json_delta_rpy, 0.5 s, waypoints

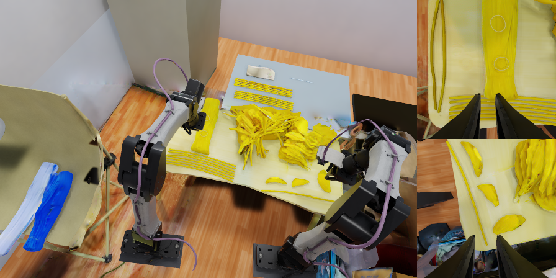R 266 -357 168, 8 23 -97, 93 -37 -2, 24. L 431 136 149, 34 -5 -94, -14 -99 0, 16. Camera -84 42 919, 51 3 -86, 10 -100 2

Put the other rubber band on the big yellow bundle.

{"right": {"position": {"x": -0.1, "y": -0.1, "z": 0.0}, "rotation": {"roll": 0.0, "pitch": 0.0, "yaw": 0.1}, "grip": 0.27}, "left": {"position": {"x": 0.5, "y": -1.4, "z": 1.4}, "rotation": {"roll": 0.1, "pitch": -0.9, "yaw": 0.1}, "grip": 0.19}}
